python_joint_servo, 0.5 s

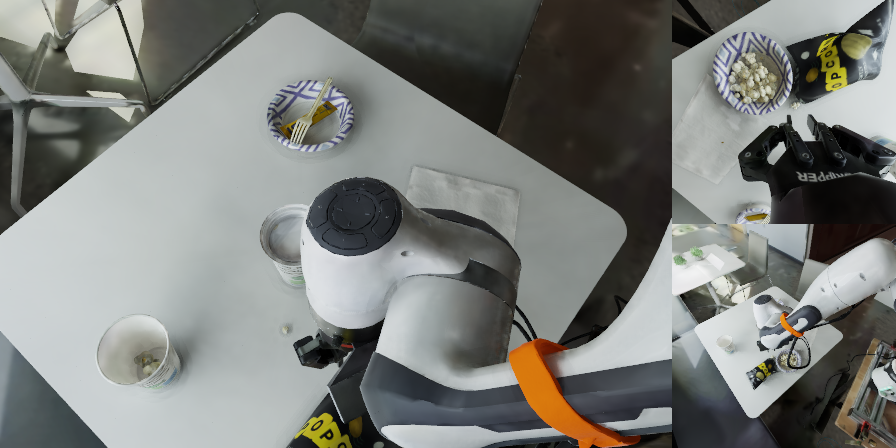R joints 34 34 -12 -110 15 140 46, 567 247 80, -6 4 -100, 57 82 0, 34. Camera 503 401 765, 23 -39 -89, -86 -51 1
arm.servo_j([0.596, 0.601, -0.204, -1.912, 0.261, 2.441, 0.805])
arm.gripper.move(0.034)

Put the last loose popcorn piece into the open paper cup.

arm.servo_j([0.630, 0.610, -0.232, -1.914, 0.272, 2.450, 0.959])
